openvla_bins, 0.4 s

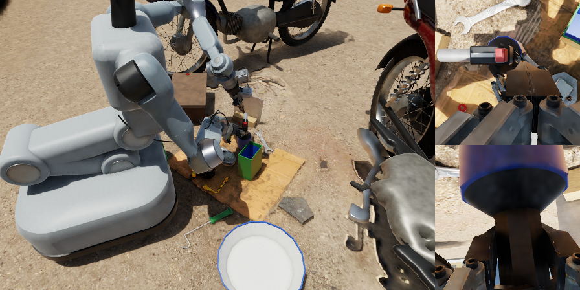R 158 -78 1475, 64 2 77, -60 -61 52, 33. L 128 -165 1281, 38 53 76, -9 84 -54, 0. Camera 1109, 0 -71 -71

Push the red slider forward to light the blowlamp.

128 128 128 127 129 127 0 134 148 161 126 127 127 0
